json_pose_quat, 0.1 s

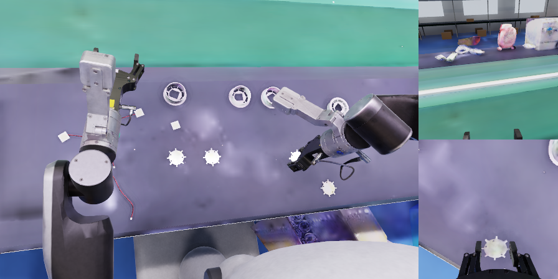R 259 -170 62, -1 0 -100, 67 -74 -1, 43. L 465 234 147, 95 -14 -27, -15 -99 -2, 69. Camera 158 191 707, 23 -22 -95, -10 -98 20
{"right": {"position": [0.259, -0.170, 0.062], "rotation": [0.002, -0.934, -0.359, 0.003], "gripper": 0.043}, "left": {"position": [0.465, 0.234, 0.147], "rotation": [0.036, 0.794, -0.065, 0.603], "gripper": 0.069}}

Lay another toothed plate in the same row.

{"right": {"position": [0.270, -0.101, 0.061], "rotation": [0.001, -0.912, -0.411, 0.000], "gripper": 0.040}}
